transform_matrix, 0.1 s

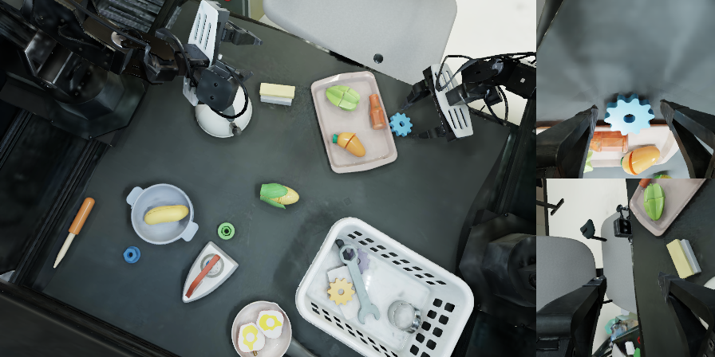R -124 -145 207, -56 60 -57, 68 -7 -73, 47. L -218 186 22, 17 -24 -96, 78 63 -1, 60. Camera 151 0 756, -17 -7 -98, -40 92 1
right matrix: 0.473 0.678 -0.562 -0.124 0.801 -0.066 0.595 -0.145 0.367 -0.732 -0.574 0.207; gripper: 0.047
left matrix: -0.603 0.778 0.174 -0.218 0.742 0.628 -0.237 0.186 -0.294 -0.014 -0.956 0.022; gripper: 0.060

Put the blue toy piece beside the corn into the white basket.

right matrix: 0.478 0.684 -0.551 -0.120 0.797 -0.074 0.600 -0.143 0.370 -0.726 -0.580 0.204; gripper: 0.048
left matrix: -0.608 0.772 0.183 -0.211 0.740 0.635 -0.221 0.187 -0.287 0.001 -0.958 0.009; gripper: 0.020
